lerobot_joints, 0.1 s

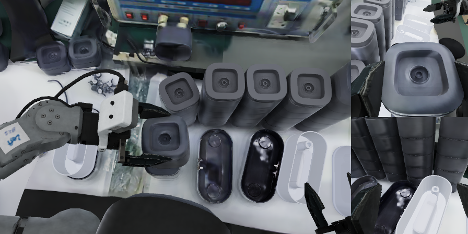R joints 16 -15 -70 -40 23 48 80, 166 -273 178, 88 39 -28, 39 -92 -6, 80. L joints -42 116 -26 -42 -104 12 -38, 185 41 264, 13 -93 -34, -96 -20 17, 71. Camera 105 10 708, 25 4 -97, 18 -98 0
{"right_j1.pos": 16.4, "right_j2.pos": -14.6, "right_j3.pos": -69.9, "right_j4.pos": -40.4, "right_j5.pos": 23.2, "right_j6.pos": 47.9, "right_j7.pos": 79.9, "right_grip.pos": 100, "left_j1.pos": -41.9, "left_j2.pos": 116.2, "left_j3.pos": -26.4, "left_j4.pos": -42.2, "left_j5.pos": -103.8, "left_j6.pos": 12.2, "left_j7.pos": -38.4, "left_grip.pos": 89}

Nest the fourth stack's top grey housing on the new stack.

{"right_j1.pos": 16.4, "right_j2.pos": -14.6, "right_j3.pos": -69.9, "right_j4.pos": -40.4, "right_j5.pos": 23.2, "right_j6.pos": 47.9, "right_j7.pos": 79.9, "right_grip.pos": 100, "left_j1.pos": -34.9, "left_j2.pos": 116.5, "left_j3.pos": -48.0, "left_j4.pos": -41.9, "left_j5.pos": -87.0, "left_j6.pos": -15.9, "left_j7.pos": -43.4, "left_grip.pos": 75}
